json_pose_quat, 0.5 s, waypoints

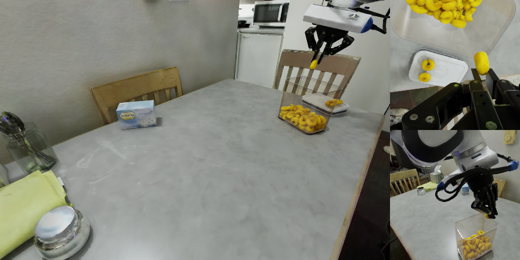R 544 -332 219, 21 -31 -93, 98 3 21, 14. Camera 371 419 365, 60 -59 -53, -71 -70 -3
{"arm": {"position": [0.544, -0.332, 0.219], "rotation": [0.189, 0.694, 0.693, -0.038], "gripper": 0.014}}

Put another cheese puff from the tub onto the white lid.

{"arm": {"position": [0.534, -0.470, 0.196], "rotation": [0.166, 0.828, 0.533, 0.060], "gripper": 0.015}}
